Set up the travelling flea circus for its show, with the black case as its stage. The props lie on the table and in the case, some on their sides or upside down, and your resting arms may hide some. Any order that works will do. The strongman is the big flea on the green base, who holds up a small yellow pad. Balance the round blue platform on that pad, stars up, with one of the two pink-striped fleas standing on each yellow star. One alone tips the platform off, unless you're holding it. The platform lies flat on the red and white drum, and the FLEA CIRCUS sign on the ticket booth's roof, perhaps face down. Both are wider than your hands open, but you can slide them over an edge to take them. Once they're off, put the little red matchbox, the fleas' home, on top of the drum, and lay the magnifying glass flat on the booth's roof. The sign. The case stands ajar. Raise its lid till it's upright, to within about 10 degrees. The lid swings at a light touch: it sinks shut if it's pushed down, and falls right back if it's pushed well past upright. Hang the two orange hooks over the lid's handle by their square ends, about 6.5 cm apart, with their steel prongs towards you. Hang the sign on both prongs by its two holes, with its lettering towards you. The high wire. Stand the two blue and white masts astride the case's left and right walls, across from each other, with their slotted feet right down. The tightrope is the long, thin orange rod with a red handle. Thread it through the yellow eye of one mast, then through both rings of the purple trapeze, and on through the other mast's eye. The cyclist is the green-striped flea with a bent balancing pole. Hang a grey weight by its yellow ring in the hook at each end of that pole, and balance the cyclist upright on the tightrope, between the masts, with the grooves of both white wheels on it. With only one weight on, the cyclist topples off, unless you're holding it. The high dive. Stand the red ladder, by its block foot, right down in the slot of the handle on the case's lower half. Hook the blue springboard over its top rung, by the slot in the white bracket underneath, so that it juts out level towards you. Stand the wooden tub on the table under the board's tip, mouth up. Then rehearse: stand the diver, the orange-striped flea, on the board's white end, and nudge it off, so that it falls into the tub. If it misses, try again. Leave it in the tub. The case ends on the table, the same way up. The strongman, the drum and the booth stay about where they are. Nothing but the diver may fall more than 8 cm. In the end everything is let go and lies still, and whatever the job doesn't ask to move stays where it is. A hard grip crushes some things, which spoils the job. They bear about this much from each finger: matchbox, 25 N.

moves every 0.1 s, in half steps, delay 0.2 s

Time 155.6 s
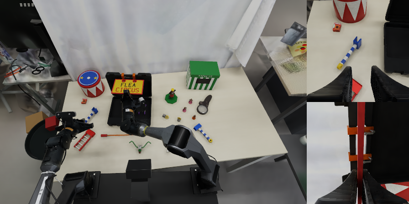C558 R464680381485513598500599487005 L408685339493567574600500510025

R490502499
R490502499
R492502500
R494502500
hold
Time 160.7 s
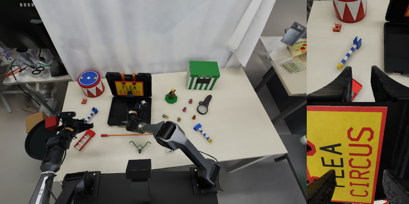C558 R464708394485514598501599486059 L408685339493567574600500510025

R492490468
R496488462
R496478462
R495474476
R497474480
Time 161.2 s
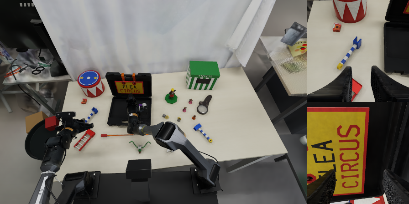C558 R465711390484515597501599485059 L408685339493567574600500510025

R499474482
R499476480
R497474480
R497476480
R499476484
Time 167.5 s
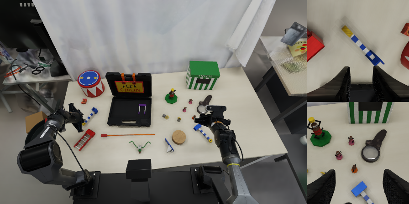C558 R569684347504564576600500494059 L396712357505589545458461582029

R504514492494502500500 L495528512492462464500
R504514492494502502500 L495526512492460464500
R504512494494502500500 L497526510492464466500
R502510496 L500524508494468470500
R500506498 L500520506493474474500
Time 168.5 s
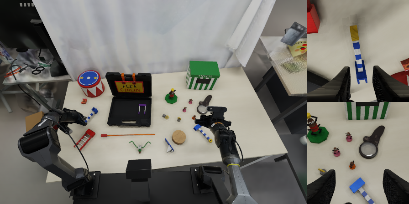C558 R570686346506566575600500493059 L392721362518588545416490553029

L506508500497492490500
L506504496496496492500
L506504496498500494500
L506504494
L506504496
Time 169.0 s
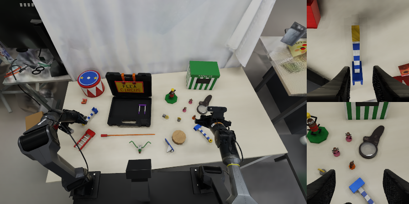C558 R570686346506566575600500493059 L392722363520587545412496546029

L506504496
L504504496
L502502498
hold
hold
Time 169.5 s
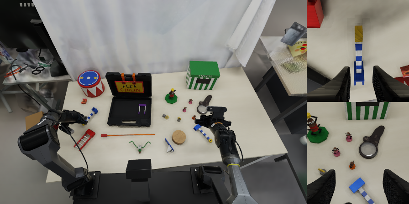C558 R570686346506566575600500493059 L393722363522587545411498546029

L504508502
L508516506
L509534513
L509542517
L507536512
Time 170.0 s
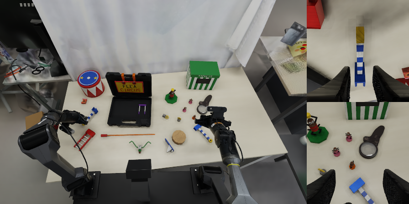C558 R570686346506566575600500493059 L393724363523587544411500546029

L509532511
L509530511
L509528511500502500500
L508520506
L506516506
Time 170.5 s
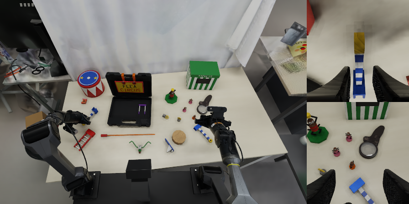C558 R570686346506566575600500493059 L394731366523586545411500546029

L506514508
L505514510
L503514510
L503512510
L501510510
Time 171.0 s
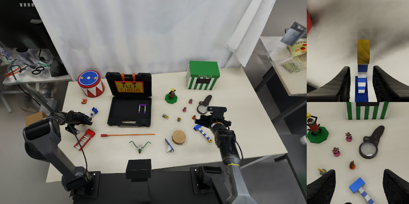C558 R570686346506566575600500493059 L396734367524586544411501547029

L501506510
L500502508
L500498508
L500498508
L500498506502500504471
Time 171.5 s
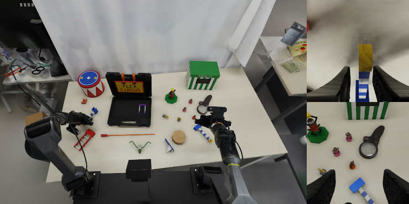C558 R570686346506566575600500493059 L396736367524586544411501546029

L500498506502500504471
L500498504500500504485
L500498502500500502491
L498498502500500502491
L498500500500500502491
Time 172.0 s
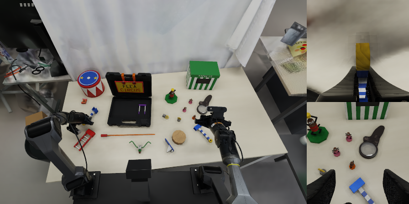C558 R570686346506566575600500493059 L396736368523587544412500547010

hold
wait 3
L500490500
L500480498
L500458500
L502438504504502500491
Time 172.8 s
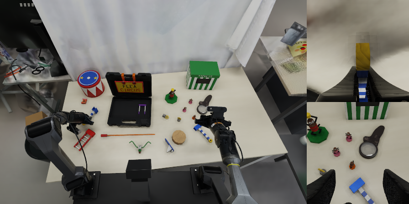C558 R570686346506566575600500493059 L396736368523587544412500547010

L507434512510510507491
L513440517515518513491
L519454523519526519491
L521462527523530525491
L521468527524532529491
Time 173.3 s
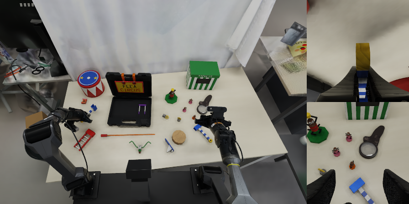C558 R570686346506566575600500493059 L397727369521586546415493552010

L517468527524530531491
L517470523522530531491
L519470521522530533491
L519470519520530535491
L517470517520530535491
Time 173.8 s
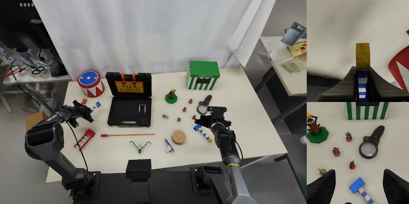C558 R570686346506566575600500493059 L401722375515583554434468568010

L515470515520528535491
L515470513518528537491
L513470511518528537491
L514470509516528537491
L514470505516528539491
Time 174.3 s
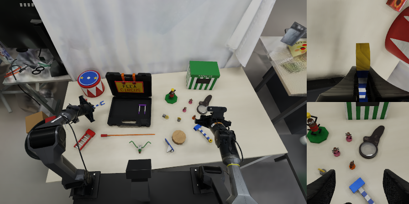C558 R570686346506566575600500493059 L406717378508578562461446574010

L514470505514526541491
L512470503514526541491
L510470501514526541491
L510470499512526543491
L510472497512524543491
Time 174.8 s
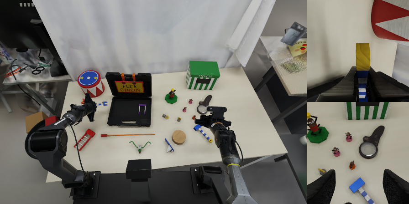C558 R570686346506566575600500493059 L410713380501574567494433574010

L508474492510524543491
L507474490508524544491
L505474488506524546491
L505476488504524546491
L503478486502522544491
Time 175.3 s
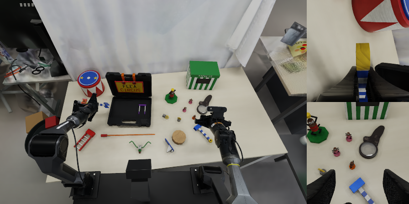C558 R570686346506566575600500493059 L413709379494569572529432568010

L503480486502522544491
L508486494504526542491
L512488503508528540491
L517492511510530539491
L519494515512530539491
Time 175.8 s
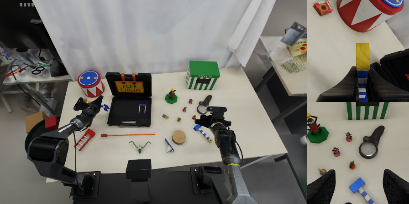C558 R570686346506566575600500493059 L416706377488565575560445558010

L521498517512530539491
L521502517512530539491
L521502517512532537491
L521502519512532537491
L521500519512532537491
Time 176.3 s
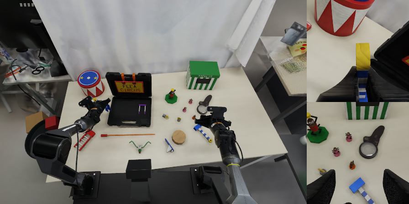C558 R570686346506566575600500493060 L421706380490557582584461537010

L521500519512530537491
L523500519514530537491
L523500519514532539491
L519500517512530537491
L515502517510528535491
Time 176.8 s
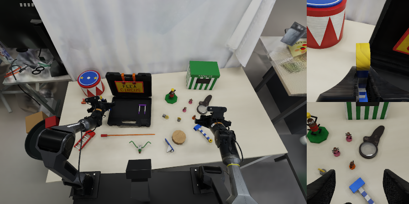C558 R570686346506566575600500493060 L426707383497550587597481514010

L507506514507518522491
L501508512503510514491
L497506510504504508491
L493506512504500506491
L493504514
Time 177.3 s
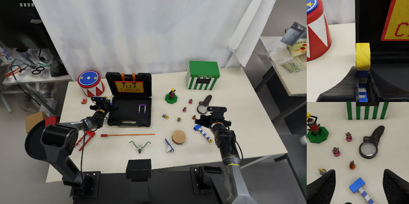C558 R570686346506566575600500493060 L430710385504548587600498497010

L493500512504498502491
L493494512
L491490512
L491488512
L491488510
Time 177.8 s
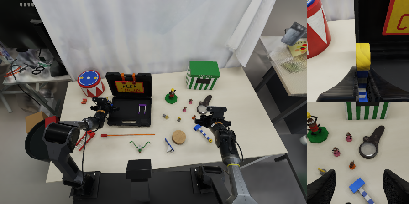C558 R570686346506566575600500493060 L430713385504550587600500496010

L493488510
L493488510
L493490510
L494494506
L494496504
L496500502
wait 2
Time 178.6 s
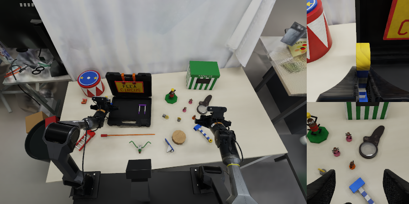C558 R570686346506566575600500493060 L430712386503547588600500497010

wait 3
L498502500
L496508500498500500491
L496512500
L498512500496500500491
L502512500
L502510500
L502512500496500500491
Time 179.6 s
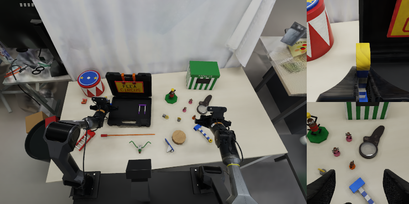C558 R570686346506566575600500493060 L429713387502548588600501497010

L502510502
L504512502
L504516500498500502491
L504522498
L504528496
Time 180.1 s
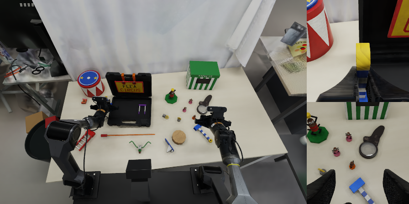C558 R570686346506566575600500493060 L429714388502548588600501497010

L504534494
L504536492492500502491
L505540488488500501491
L507544484486500501491
L507544482486502501491
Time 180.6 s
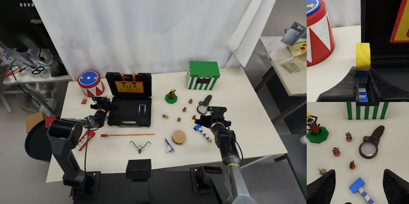C558 R570686346506566575600500493060 L428713390501544590600501499010

L507542482486502501491
L507544480484502501491
L507544480484502501491
L507544480484502501491
L507542482484502501491
L507542482484502501491
L500500500500500500491
hold
L500504498
L502504498
L504504494496502500491
L507504490492502500491
L507504486488504499491
L509504480484504499491
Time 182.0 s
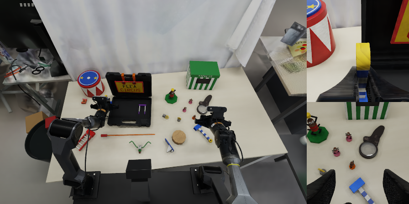C558 R570686346506566575600500493060 L428713390500544590600501499010

L509504480484504499491
L507502484488502499491
L505500486492502500491
L502496492
L502490496
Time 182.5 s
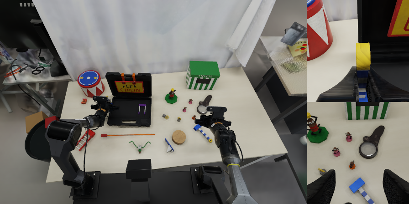C558 R570686346506566575600500493060 L429715388502551586600501497010

L502484498
L502484498
L502486498
L500492498
hold
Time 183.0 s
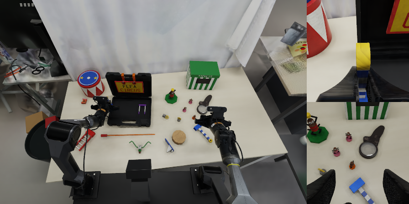C558 R570686346506566575600500493060 L430715387502552586600501497010

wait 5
L498498500
L496498500
L496500502500498500491
L496502502
L498506502
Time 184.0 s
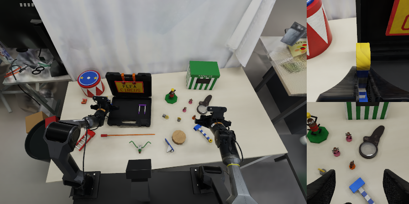C558 R570686346506566575600500493060 L430714387502552586600501497010

L498508502
L500508504
L500510506
L502512506502500500491
L502512508504500500491
L502514508506500500491
L502518506506500500491
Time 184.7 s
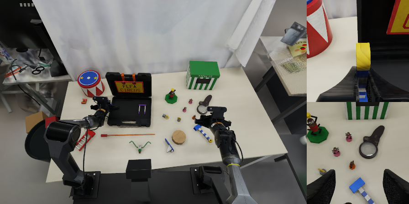C558 R570686346506566575600500493060 L429715387502552586600501497010

L502518504
L500522500
L500526498
L500524498
L500520498498500502491
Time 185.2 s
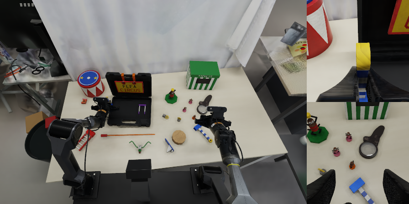C558 R570686346506566575600500493060 L429716388501549587600501498010

L500516498496500502491
L500514498
L500514498
L500512498
L500512498
L500512498
L500512498
L500508500
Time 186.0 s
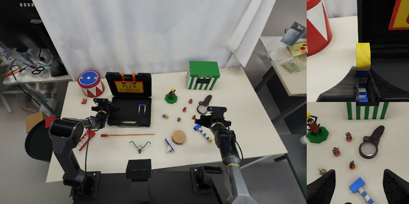C558 R570686346506566575600500493060 L429718387501549587600501498010

L500506500
L500506500
L500506500
L500504500
L500504500
L500504500
L500504500
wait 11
L500502498500500500514
hold
hold
L500490502502500498490
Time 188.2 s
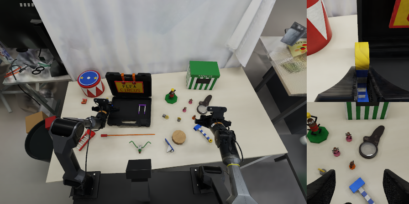C558 R570686346506566575600500493060 L429720387501551586600502498017

L500486502504500498489
L500486502504500498494
L502486502
L502488502
L500490502
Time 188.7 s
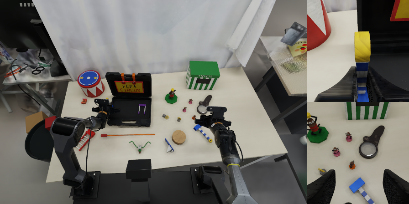C558 R570686346506566575600500493060 L429721387501552585600502498012

L500494502502500500510
L500496502502500500510
L500496500502500500505
hold
hold
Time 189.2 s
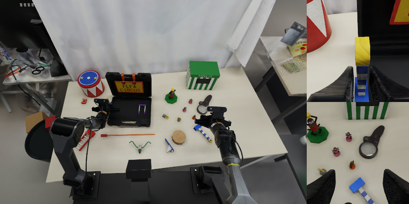C558 R570686346506566575600500493060 L429720387501551586600501498021

hold
L500500498
L500498496
L499490484
L499486474
L499488476
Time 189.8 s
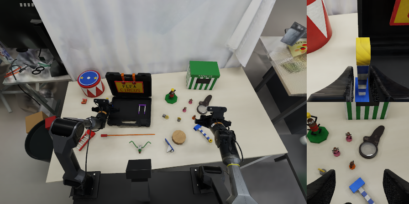C558 R570686346506566575600500493060 L429719387501550586600501498021

L501490478
L501490480
L501492482
L501492482
L501494484
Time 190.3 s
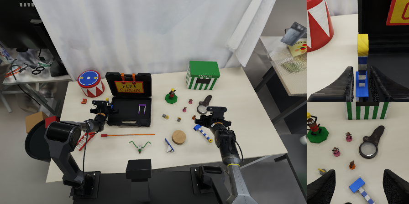C558 R570686346506566575600500493060 L429716382501550587600501498021

L501496484
L503498488
L503500490
L502502492
L502504494
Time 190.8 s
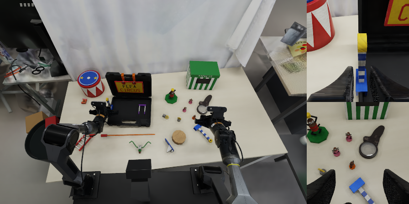C558 R570686346506566575600500493060 L429714379501549587600501498021

L502506496
L500506498
L500506498
L500506498
L500506498
L500504498
L500504498
hold
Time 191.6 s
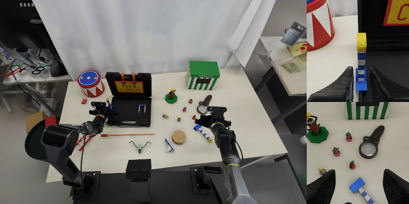C558 R570686346506566575600500493060 L429714379501550587600501498021

hold
hold
R502504500498504506500 L494486492498500498500
R502506498497508510500 L487472485494500496500
R502510496495514516488 L475454473492500496500
R506516494495520522488 L466442462490498495500
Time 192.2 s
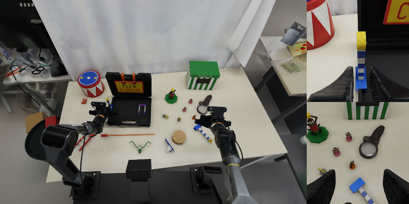C558 R570686346506566575600500493060 L429713378502551586600500498021

R508518494493522524493 L464440456490498495500
R508522494491524524489 L463444450490498495500
R506526492491524526490 L463448442488498497500
R506526492491526528495 L463450438488498497500
R506520494491518520500 L472468456492498500500
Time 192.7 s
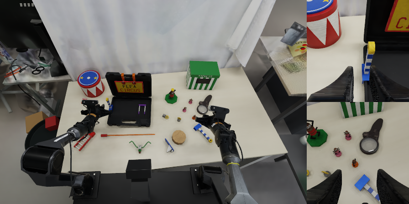C558 R571688345506569572597512480041 L423701370503555583600497499021

R504520494491518520493 L471474452492496500500
R504522492491520522493 L465472444490494501500
R506522492491524524500 L460466432490492501500
R504518494493520520500 L469476448492494502500
R504520494493520520500 L471482446492494502500
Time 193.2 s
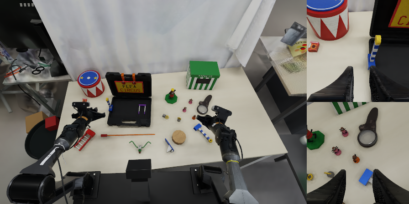C558 R572691344505573569591524467033 L418692359501560580600496501021

R506522492491522522500 L467482436490492503500
R507526490491524526500 L464480424490490505500
R504520492491518520500 L473488446492492504500
R504524492491520524500 L476494455492492504500
R507528490488528529500 L476492455492492504500
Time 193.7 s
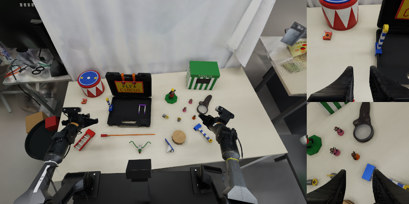C558 R573694344505576565582534454033 L412687346497564576600498505021

R507530490488534535500 L480494465496492504500
R507532488488536539500 L485496481498494502500
R507534488488536539500 L490498495
R505536488486536539500 L492500498
R505534488486536539500 L494498500
